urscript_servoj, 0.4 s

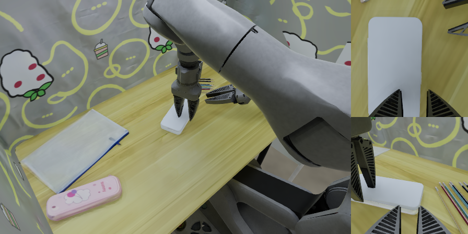R joints -95 -21 -3 -137 6 -44 27, 483 -64 57, 70 54 -46, 62 -79 1, 27. L joints -39 14 128 -86 -104 60 -9, 482 65 42, 0 0 -100, -90 -44 0, 39. Camera 8 511 722, 53 -44 -73, -63 -77 1
servoj([-1.6516, -0.3656, -0.0518, -2.3921, 0.0970, -0.7753, 0.4670]) # right
rq_move(198) # right
servoj([-0.6890, 0.2405, 2.2336, -1.4926, -1.8108, 1.0520, -0.1657]) # left
rq_move(173) # left

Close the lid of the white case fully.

servoj([-1.6524, -0.3656, -0.0518, -2.3921, 0.0973, -0.7732, 0.4670]) # right
rq_move(193) # right
servoj([-0.7268, 0.2414, 2.2293, -1.5034, -1.8197, 1.0671, -0.1851]) # left
rq_move(170) # left
